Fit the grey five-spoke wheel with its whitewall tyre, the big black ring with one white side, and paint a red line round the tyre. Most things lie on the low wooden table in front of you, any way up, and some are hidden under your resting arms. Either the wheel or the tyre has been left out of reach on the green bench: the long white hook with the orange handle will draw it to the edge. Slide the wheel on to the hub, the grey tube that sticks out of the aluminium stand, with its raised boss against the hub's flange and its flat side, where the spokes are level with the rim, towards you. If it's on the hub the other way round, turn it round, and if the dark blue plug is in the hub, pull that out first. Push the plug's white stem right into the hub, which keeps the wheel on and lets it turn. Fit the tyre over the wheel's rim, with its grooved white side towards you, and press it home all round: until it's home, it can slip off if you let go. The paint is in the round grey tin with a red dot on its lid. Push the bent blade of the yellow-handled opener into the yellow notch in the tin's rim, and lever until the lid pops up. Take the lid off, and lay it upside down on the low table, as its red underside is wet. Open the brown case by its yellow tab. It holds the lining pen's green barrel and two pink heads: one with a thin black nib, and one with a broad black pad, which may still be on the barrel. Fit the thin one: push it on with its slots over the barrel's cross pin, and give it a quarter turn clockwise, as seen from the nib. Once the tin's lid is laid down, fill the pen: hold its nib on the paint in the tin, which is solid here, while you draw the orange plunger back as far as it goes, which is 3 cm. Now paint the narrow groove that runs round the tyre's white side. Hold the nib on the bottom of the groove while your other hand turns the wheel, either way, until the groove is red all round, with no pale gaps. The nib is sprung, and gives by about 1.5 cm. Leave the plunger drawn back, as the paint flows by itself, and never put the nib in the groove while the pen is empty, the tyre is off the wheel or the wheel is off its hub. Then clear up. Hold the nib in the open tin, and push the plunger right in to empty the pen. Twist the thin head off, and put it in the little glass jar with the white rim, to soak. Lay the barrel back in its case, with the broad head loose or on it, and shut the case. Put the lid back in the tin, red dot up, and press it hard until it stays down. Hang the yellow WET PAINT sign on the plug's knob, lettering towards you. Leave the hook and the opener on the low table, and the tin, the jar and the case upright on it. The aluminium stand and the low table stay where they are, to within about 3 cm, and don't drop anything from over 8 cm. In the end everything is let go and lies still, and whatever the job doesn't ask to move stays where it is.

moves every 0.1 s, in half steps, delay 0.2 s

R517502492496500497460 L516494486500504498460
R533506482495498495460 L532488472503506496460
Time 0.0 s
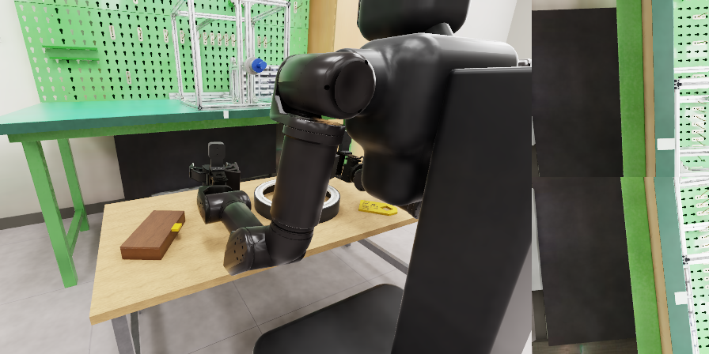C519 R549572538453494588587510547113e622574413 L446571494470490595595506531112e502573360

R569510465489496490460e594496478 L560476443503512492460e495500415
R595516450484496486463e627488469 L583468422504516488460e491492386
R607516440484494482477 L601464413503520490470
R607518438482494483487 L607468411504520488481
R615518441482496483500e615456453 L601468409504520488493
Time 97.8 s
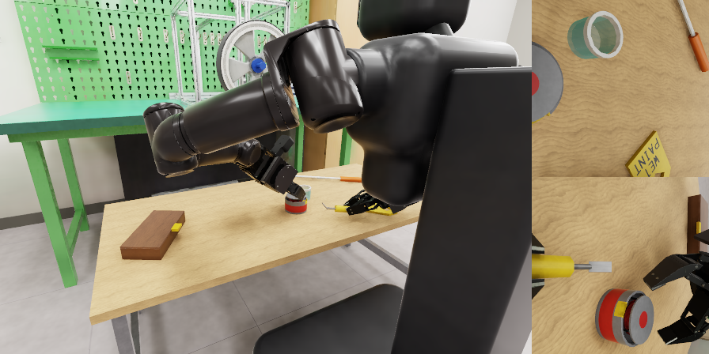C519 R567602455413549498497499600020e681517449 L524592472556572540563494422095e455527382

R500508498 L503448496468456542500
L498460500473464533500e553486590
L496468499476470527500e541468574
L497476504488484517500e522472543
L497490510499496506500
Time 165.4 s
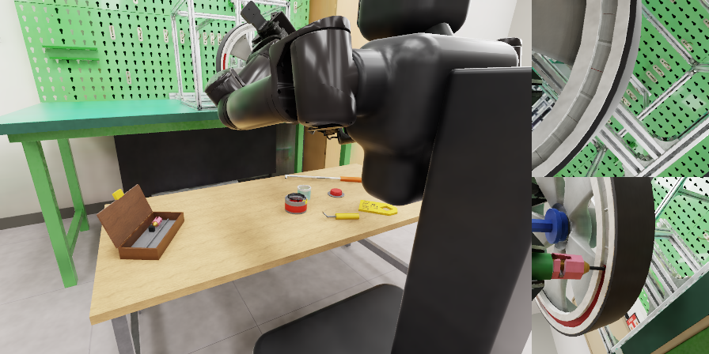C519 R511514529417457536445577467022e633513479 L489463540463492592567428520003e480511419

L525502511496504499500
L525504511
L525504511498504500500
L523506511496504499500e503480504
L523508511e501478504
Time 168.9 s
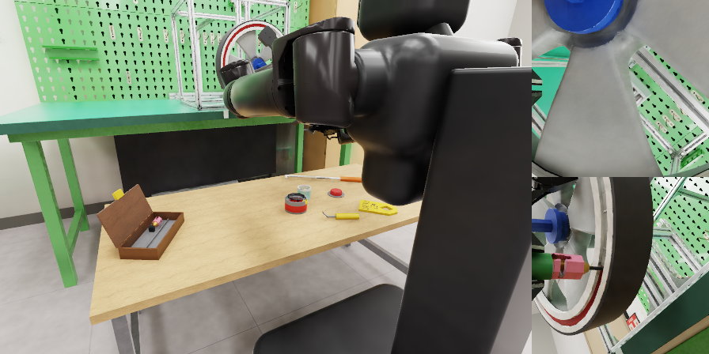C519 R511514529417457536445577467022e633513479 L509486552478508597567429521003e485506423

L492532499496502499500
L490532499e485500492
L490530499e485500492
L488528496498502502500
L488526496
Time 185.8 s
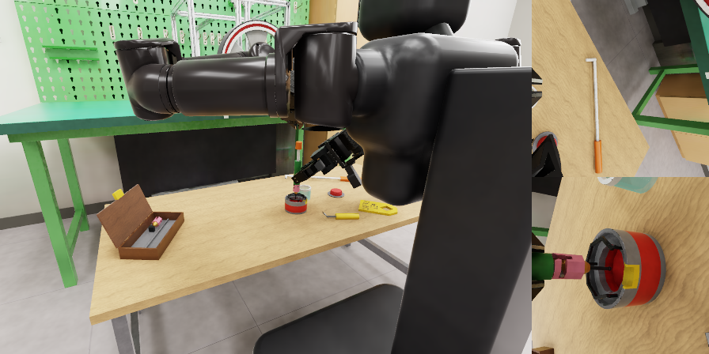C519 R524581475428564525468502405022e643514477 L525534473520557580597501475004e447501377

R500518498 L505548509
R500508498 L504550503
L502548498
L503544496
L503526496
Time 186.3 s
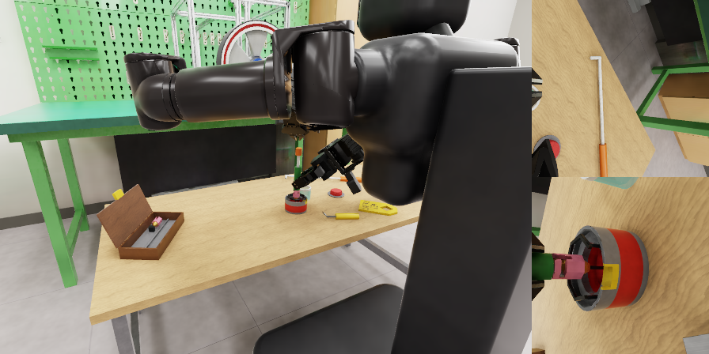C519 R524584475428564525468501405022e643516476 L526544476520557580597501475004e448506380

L503512496
hold
hold
L502508500
L502514500
L500512498
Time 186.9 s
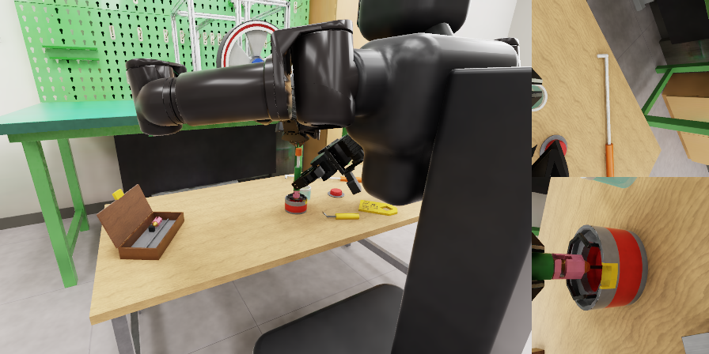C519 R524584474428565525468501405022e643516476 L526548476520557579597500475004e448509379

L500510498
L500512500
L500512500
L500516498
L500518498
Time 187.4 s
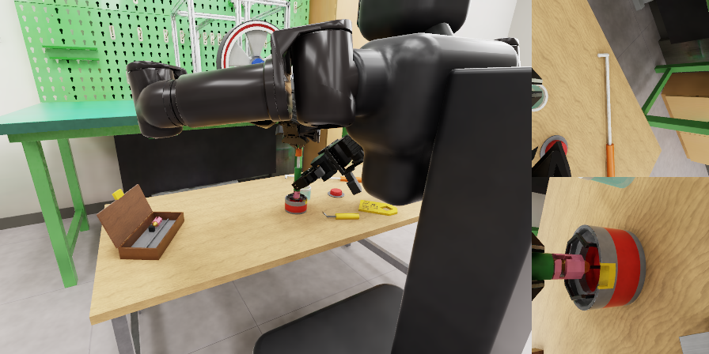C519 R524585474428565525468501405022e643516476 L526550476520557580597500475004e448510379

L500518498
L500518498
L500518498
L500516498
L500516498
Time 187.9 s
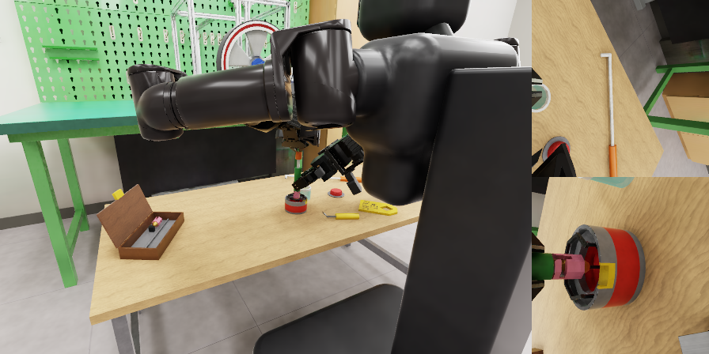C519 R524585474428565525468501405022e643516476 L526553476520557580597500475004e448511379

L500518498
L500516498
L502514498
L502514498
L500514498
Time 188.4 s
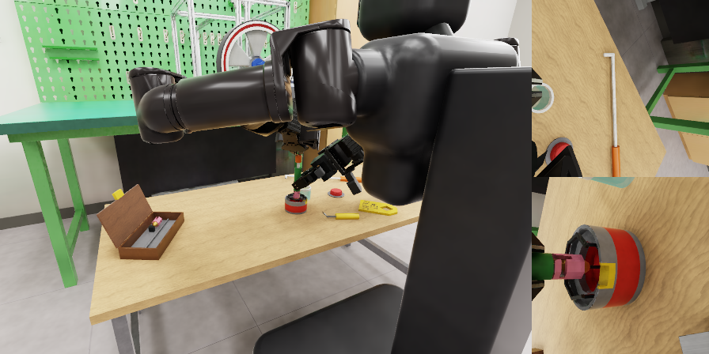C519 R524585474428565525468501405022e643516476 L526555476520557580597500475004e449512379

L501512496
L501512496
L500512498
L500514498
L500512498
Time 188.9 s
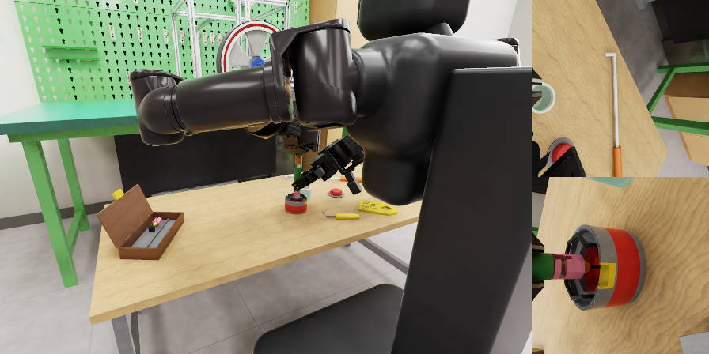C519 R524585474428565525468501405022e643516476 L526557476520557580597500475004e449513379

L501516496
L501516496
L500500500500500500500
L500500500
hold
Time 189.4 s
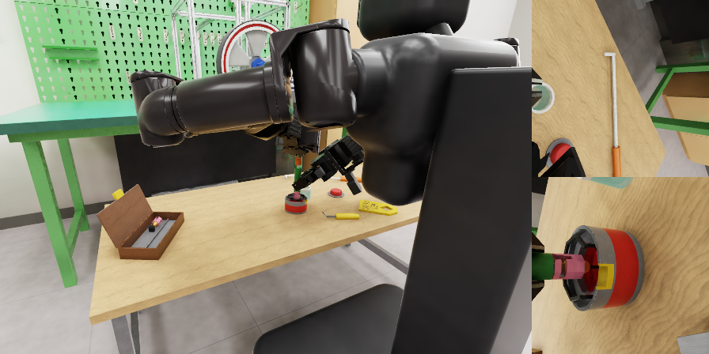C519 R525585474428565525468501405022e643516476 L526557476520556580597500475004e449513378

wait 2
L497486490
L495470479
L487458446
R504504499 L478452420504502501500
R504490499 L479508435515514496538
R502474498 L480564465525524491539
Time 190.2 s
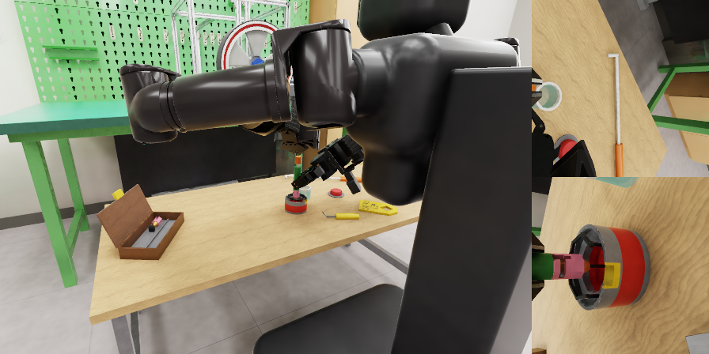C519 R524584474427564525468501405022e643516477 L524552466521557580597500475004e447512370

R502454502 L484594472513518492527
R500440502 L489582478505512493509
R499420504502506500490 L495540493503506494500
R500408502500512500490 L492520497
R498418502502512500490
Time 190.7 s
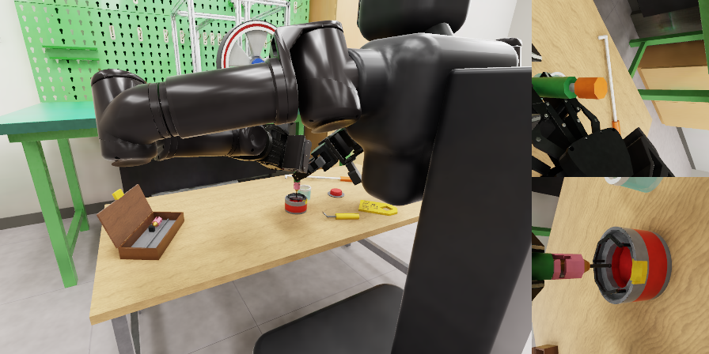C519 R524572474429565526466501406022e643511477 L521565462536543583592500460042e446515353

R498436502502510500490
R500468500
R498490500
hold
R502504498
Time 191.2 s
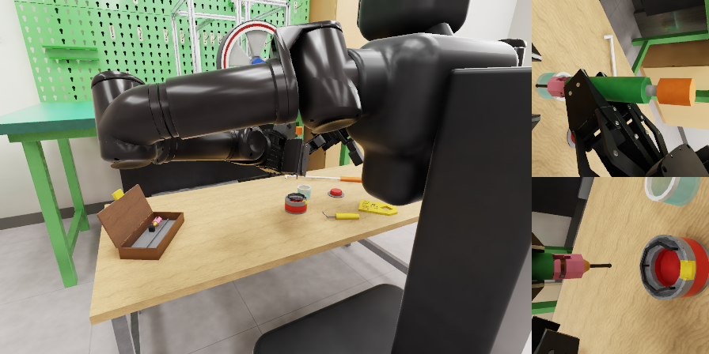C519 R524559474430565531460501409022e643505478 L521565462536543583592499460042e446516353

R502504498
R502504500
R502504500
R502504500
R502504500
R502504498
R502504498
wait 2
L507504511
L511510524
L519516539500502502500
L520522547
L518520545
L515516536
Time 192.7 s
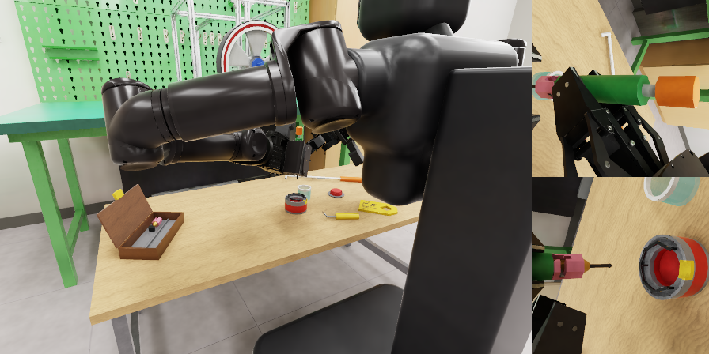C519 R524559474431565531460501409022e643505478 L524567468537543583591500459042e447518359

L512514528
L511514524
L506510513500500502468
L503504504502500502468
L502502500500500500478
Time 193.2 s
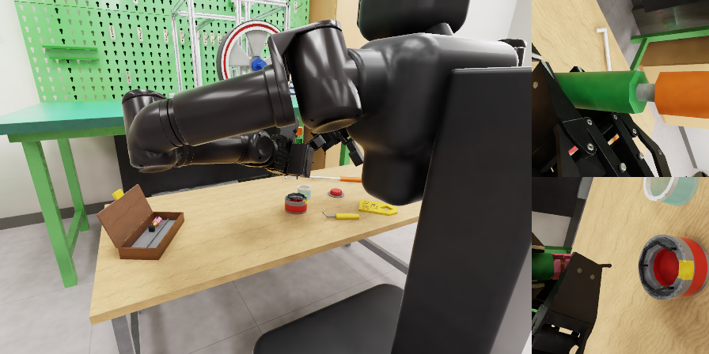C519 R524559474431565531460501409022e643505478 L526570475536543583591501460033e448522367

L500502500500500500489
L500502500500500500489
L500502500500500500489
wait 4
R500500500500488500490 L500500500500510500490
R500498500500476500490 L502500500500520500490
R498496502502464500490 L498498502500530500490
R498496502502458500490 L498498502500538502490
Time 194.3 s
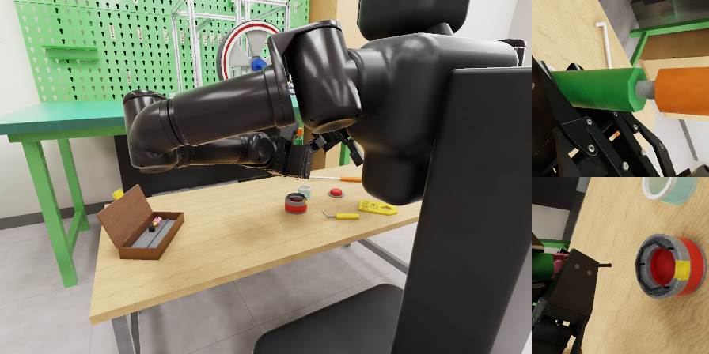C519 R524560474429565525468501405022e644504478 L527571475543542580588500453022e448521368

R499494504500456500490 L496496503500540502490
R499494504500456500490 L497494504502542500490
R499496504502456502490 L497494506502542500490
R499498504502456502490 L499496506502540500490
R499498506502458500490 L499496506502540500490
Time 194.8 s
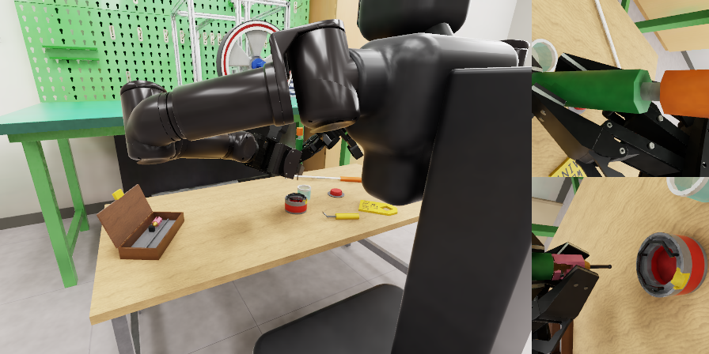C519 R524560473425565493510501400022e647501477 L528571474570543557564500423022e448519370

R497498506502458500490 L497496506500540500490
R497498506500464500490 L497498508500540502490
R499498506500472500490 L497498508502540502490e520516547
R497498506502484500490e492508503 L497498508502516500490e511514520
R497498506e498510502 L499498510500490498490
